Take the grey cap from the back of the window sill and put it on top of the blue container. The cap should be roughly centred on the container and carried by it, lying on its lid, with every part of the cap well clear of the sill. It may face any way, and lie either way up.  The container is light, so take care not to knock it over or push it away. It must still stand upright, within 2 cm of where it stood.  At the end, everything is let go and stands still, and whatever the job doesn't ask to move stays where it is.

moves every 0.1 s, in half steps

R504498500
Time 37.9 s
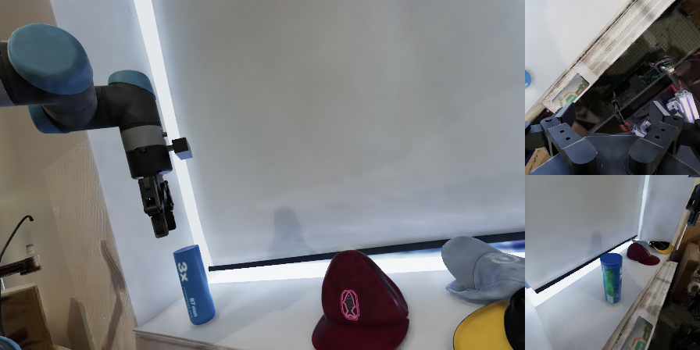C497 R451509378499600500517501402085

R514496503500506498500
R529492509498512496500
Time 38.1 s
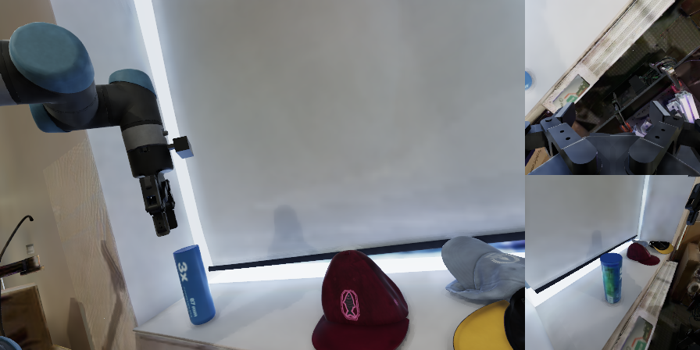C497 R452509378500600501516501401085

R549490514497520494500
R567486520497524492500
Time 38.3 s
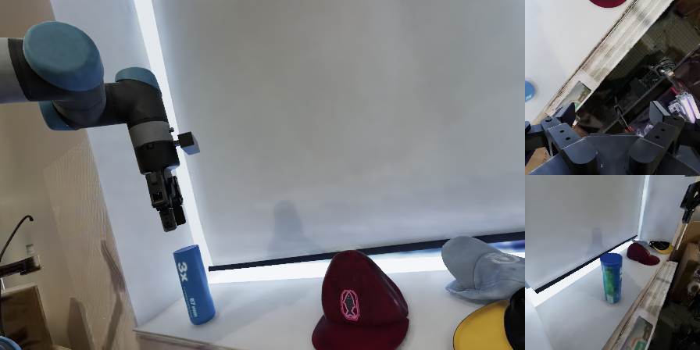C497 R455508379501600500511500401085

R580484523497530490500
R594482528497536488500
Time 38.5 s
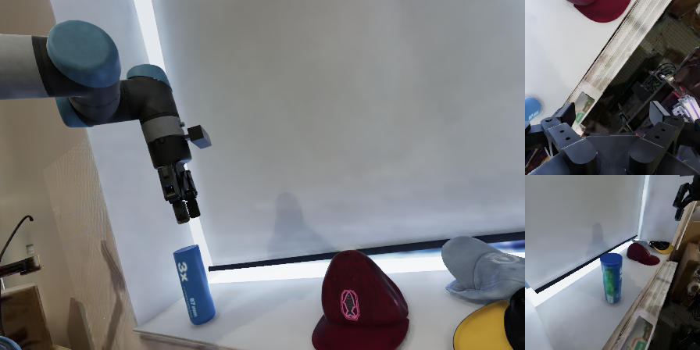C497 R462506381504600499503499400085

R608482533495540488500
R621484538497544486500
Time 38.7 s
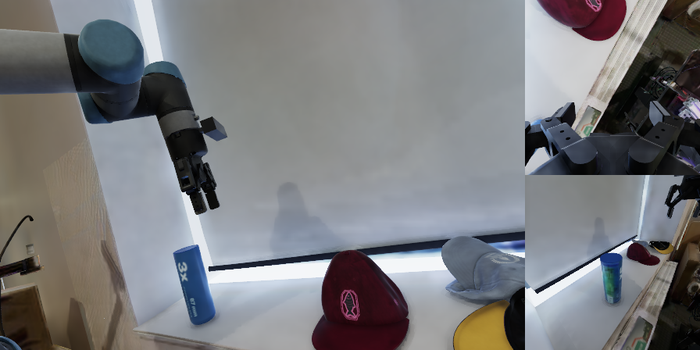C497 R474504385509600497487498401085

R631488541497548484500
R641494544500552480500
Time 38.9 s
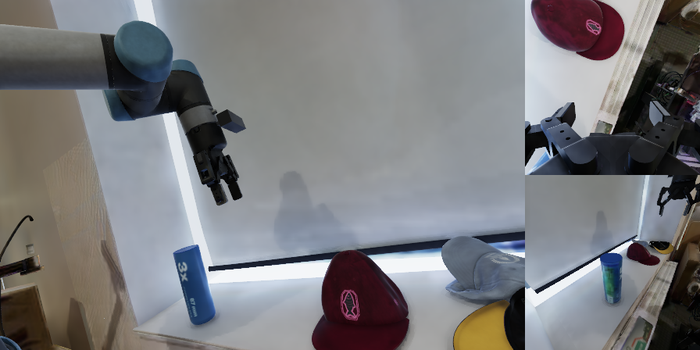C497 R486503389514599495472499404085

R646498549500556478500
R652504551502558478500
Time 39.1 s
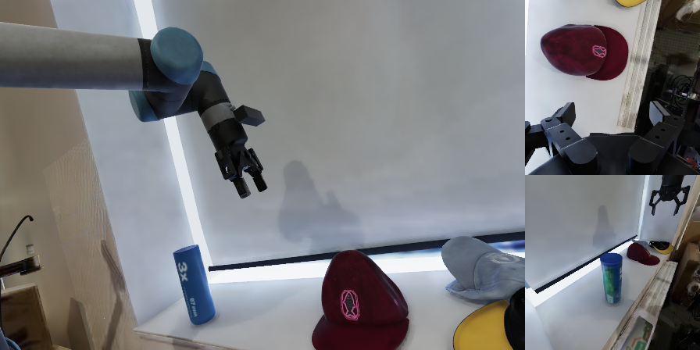C497 R499502393519598493456502410085

R654512553504558476500
R658520556506558476500
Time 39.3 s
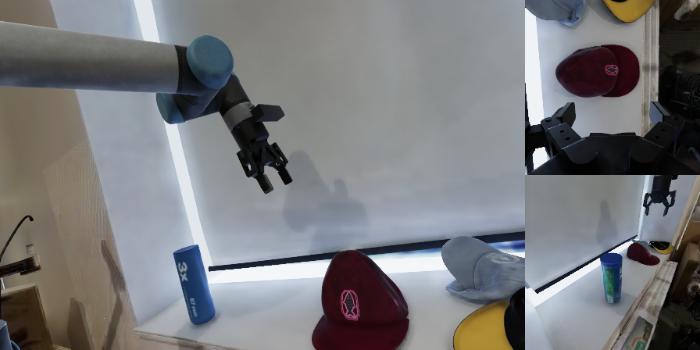C497 R513503398525596490440508420085

R656528557508560475500
R656534557510560475500
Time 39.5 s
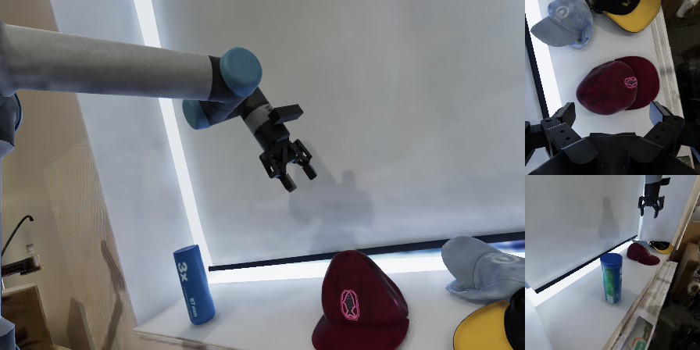C497 R528505404531594488427515433085

R648544555512560473500
R644550552514558473500
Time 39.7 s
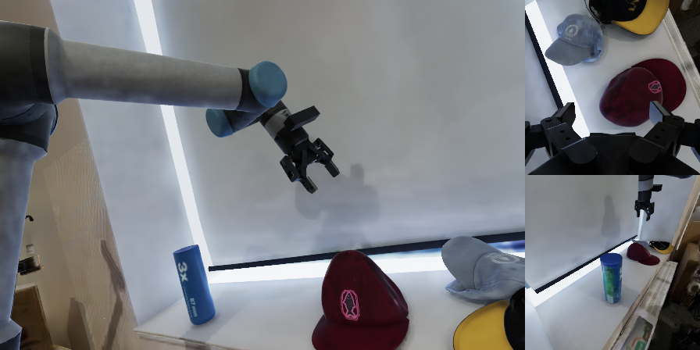C497 R541509408536592486418524448085

R636556552514558471500
R628560547516554473500
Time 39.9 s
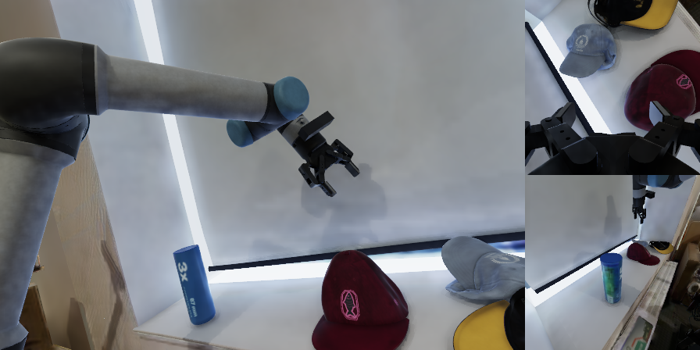C497 R553514413542589484413534465085

R619564546516552473500
R609566541518548475500
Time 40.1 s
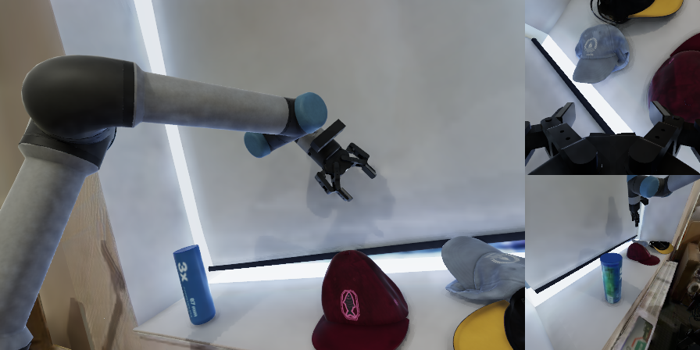C497 R564519417546587482412543481085

R597568536516544475500
R586566531516540477500
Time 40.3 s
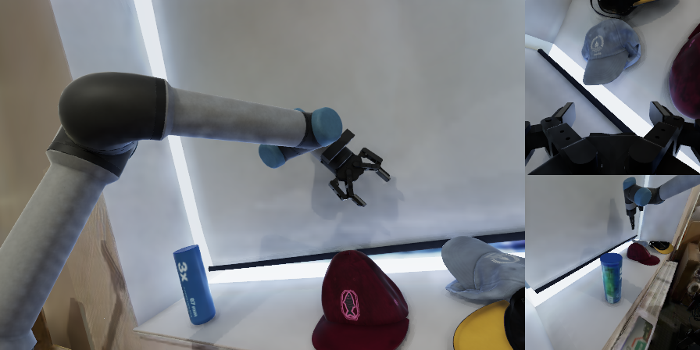C497 R572524420550584480414550496085

R574564526514536479500
R562558523514532481500
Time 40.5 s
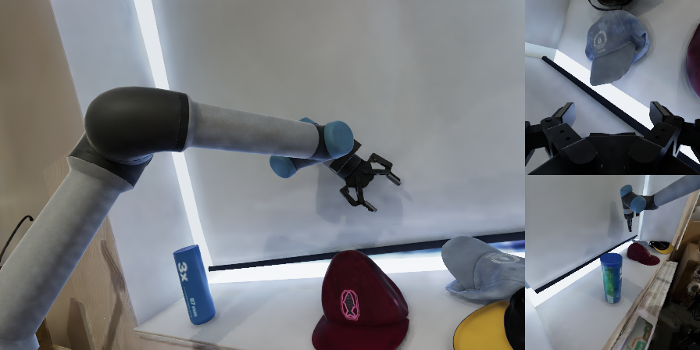C497 R579530423553582478417556508085

R551552518511528485500
R539542515511522487500
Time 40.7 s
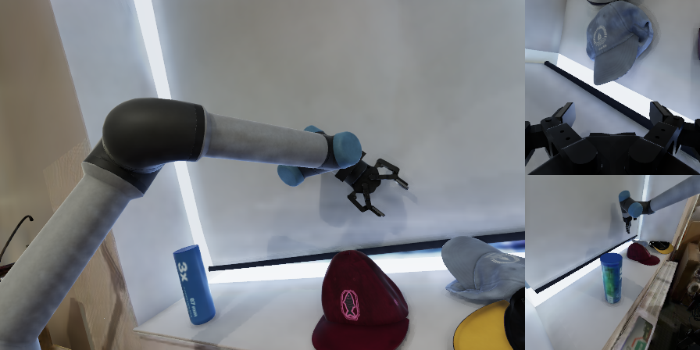C497 R584534425555580477421559517085

R527532510507516491500
R515522507504508494500
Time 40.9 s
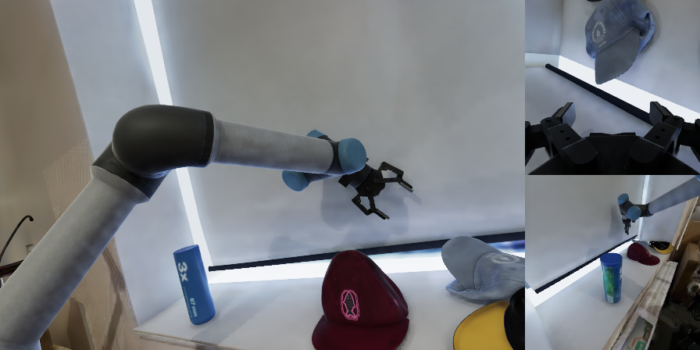C497 R586536425557579477424561522085

R506514503
R500508500
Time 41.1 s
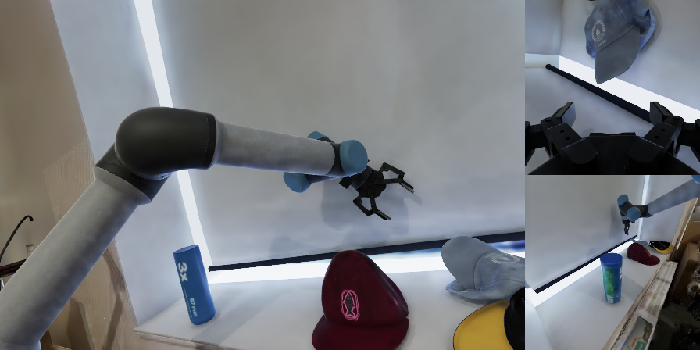C497 R587536426557579477425562523085

R498508500
R498506500
R498506500
R498506500
R498506500
R500504500
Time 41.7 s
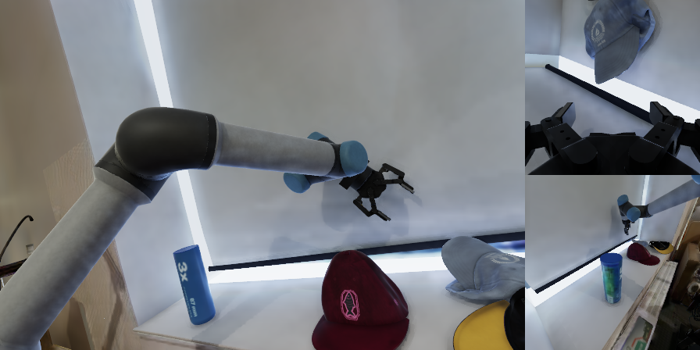C497 R586537426557579477425561523085

hold
hold
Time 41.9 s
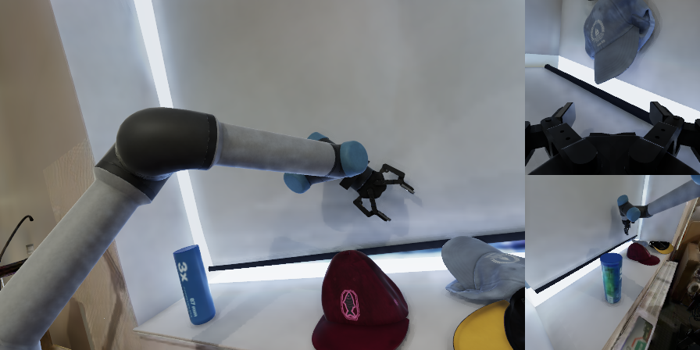C497 R587537426557579477424561523085

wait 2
R510512495502506498500
R539538485507520491500
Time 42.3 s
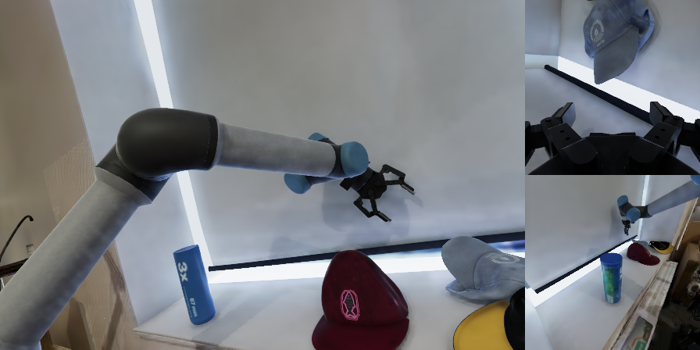C497 R587538426557579476425562525085

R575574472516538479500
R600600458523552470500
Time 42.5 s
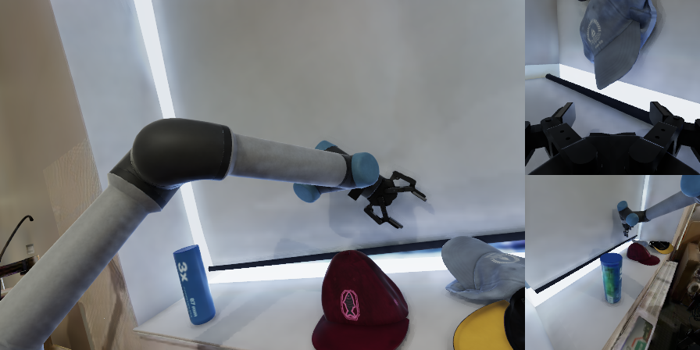C497 R594546423559576473434565537085

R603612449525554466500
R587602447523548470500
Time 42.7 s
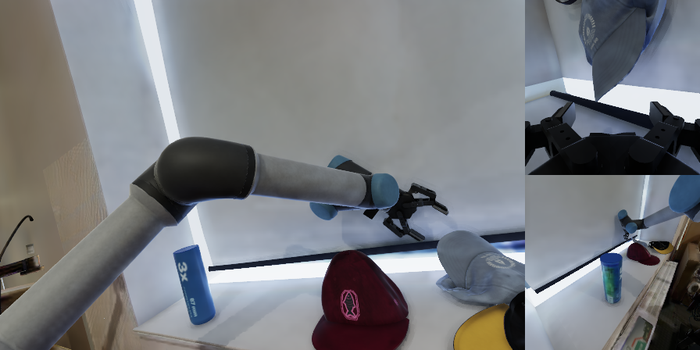C497 R603556419562572468448568552085

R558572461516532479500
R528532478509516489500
